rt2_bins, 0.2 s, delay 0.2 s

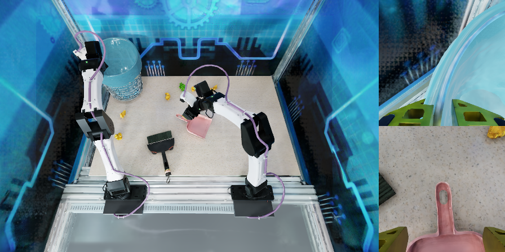R 400 6 140, 29 57 -77, 90 -44 1, 56. L 552 484 291, 57 56 -60, 75 -65 10, 10. Camera -171 -9 967, 50 1 -87, 0 -100 -1

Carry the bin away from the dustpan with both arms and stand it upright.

0 128 128 129 128 128 129 102 130 128 123 128 130 128 255
